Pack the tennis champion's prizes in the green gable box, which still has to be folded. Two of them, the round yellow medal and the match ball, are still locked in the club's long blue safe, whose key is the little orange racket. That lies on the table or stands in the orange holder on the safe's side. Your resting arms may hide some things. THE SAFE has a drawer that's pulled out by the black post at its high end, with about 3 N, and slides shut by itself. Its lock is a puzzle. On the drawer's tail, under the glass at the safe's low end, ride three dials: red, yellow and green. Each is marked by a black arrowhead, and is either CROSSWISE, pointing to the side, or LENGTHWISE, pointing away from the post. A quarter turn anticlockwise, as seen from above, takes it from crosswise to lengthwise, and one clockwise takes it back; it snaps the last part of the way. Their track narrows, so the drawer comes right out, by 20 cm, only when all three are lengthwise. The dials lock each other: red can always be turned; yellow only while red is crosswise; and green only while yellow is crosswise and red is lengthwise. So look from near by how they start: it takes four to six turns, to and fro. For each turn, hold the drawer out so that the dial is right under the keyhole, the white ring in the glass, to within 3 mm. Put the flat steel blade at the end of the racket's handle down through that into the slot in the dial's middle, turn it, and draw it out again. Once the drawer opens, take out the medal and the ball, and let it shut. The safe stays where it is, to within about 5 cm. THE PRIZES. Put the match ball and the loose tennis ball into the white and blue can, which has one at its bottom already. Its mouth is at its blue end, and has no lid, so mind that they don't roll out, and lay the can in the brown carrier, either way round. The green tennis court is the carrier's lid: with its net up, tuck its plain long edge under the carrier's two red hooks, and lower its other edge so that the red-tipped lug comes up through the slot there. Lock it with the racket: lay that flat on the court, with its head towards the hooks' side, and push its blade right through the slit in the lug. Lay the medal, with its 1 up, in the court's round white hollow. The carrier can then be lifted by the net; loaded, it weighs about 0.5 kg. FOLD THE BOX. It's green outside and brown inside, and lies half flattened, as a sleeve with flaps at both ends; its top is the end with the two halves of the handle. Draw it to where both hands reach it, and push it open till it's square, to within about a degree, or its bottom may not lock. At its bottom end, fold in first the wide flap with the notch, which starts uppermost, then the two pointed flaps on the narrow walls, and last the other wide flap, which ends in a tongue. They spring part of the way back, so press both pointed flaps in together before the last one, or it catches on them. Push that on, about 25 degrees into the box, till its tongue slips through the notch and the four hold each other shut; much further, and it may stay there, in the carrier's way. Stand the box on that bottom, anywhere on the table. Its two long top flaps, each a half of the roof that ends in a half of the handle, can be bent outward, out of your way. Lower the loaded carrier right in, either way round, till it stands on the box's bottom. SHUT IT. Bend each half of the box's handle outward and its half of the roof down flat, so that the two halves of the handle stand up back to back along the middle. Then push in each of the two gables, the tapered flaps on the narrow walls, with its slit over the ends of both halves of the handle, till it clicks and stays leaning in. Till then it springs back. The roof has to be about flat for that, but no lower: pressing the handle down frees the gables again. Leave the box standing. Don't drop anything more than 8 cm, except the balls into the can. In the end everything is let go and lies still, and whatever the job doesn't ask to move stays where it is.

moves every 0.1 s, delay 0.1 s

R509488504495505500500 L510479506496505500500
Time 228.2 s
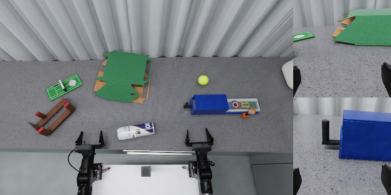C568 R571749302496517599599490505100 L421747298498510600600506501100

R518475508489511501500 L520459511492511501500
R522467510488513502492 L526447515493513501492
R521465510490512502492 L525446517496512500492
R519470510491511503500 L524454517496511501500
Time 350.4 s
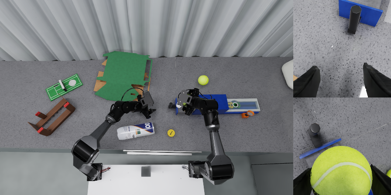C568 R553725338480588544535465587068 L507742335564572527537502407054

R492490498502508511500 L507484473500503503500
R491489498502509512500 L503485473501502505507
R490488498502510514500 L498487471502502508507
R489487498502511516500 L496488467502503510500
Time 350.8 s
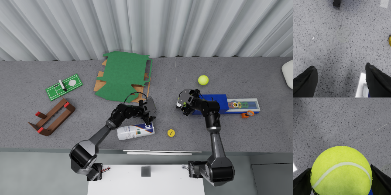C568 R551723337475586545547470583068 L507740324557579521530504405060

R490487498502510515500 L493489471503501509505
R490487499502509514500 L491491478504500509505
R491487499502509514500 L489493481505499509506
R491487500502509514500 L488496482505499509500
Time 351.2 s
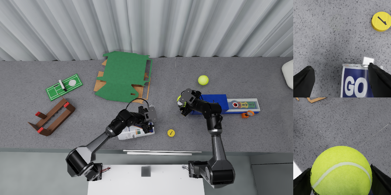C568 R549721335469583546558478579068 L504738314546586521523511403067

R491487500502509514500 L487499483506498509506
R490486500502509514500 L485501485506498510500
R490486500502509515500 L485503486507498510506
R490486500501509515500 L484504487507498511500
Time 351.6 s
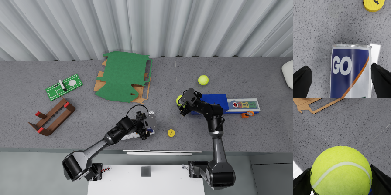C568 R547719334464580548566486574068 L498737306535591524520518404074

R490486500501509515500 L484505490509497510506
R490486500501508515500 L483505493510497510500
R491486500501508515500 L482505496511497510506
R491485500501508515500 L481506497511498510500
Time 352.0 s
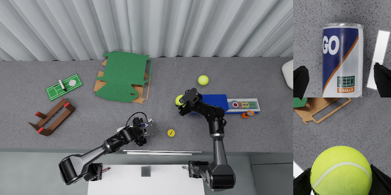C568 R545716333458577549573496568068 L493738300523592531517527405081

R490485500501509515500 L482504500513498509506
R490485500501509515500 L482501503514498508500
R490485500501509516500 L483499505515498507506
R491485500501508516500 L483499506516498507500
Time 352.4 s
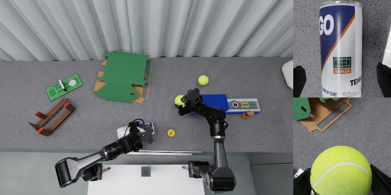C568 R543714332454573551578506562068 L486739297515590540514538409089

R489481499500510519500 L489499508512498506500
R488478498499512523500 L495500509509498504500
R487475497498513526500 L499500510506499502500
R488475498497512526500 L500500510505499502500
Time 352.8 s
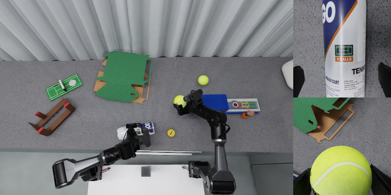C568 R541710330448567554582520554068 L483739296511588547513546412091

R490480500499509520500 L500500510505499502500
R492482499498508518500 L501500507504499501500
R493484498498508517500 L502501505502499500500
R494484498498508517500 L503501504
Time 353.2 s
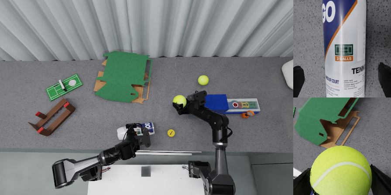C568 R539705328443560556582536544068 L483738296511587547513546412091

R494487500499506514500 L503502504
R494487500499506513500 L503501504502499500500
R495487500499506513500 L503501503501499499500
R495486499499507514500 L503501502501499499500
